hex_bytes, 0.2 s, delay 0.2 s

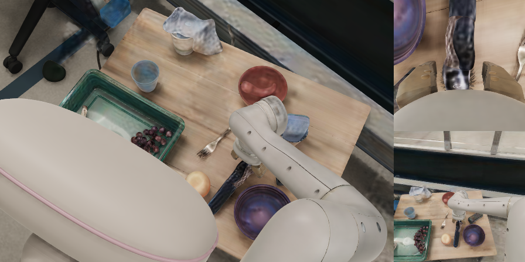R 141 1261 482, 0 100 0, -77 0 64, 70. Camera 1310, 0 91 42, 100 0 0

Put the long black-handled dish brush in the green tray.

7FF7FB8267FA8027E6C62
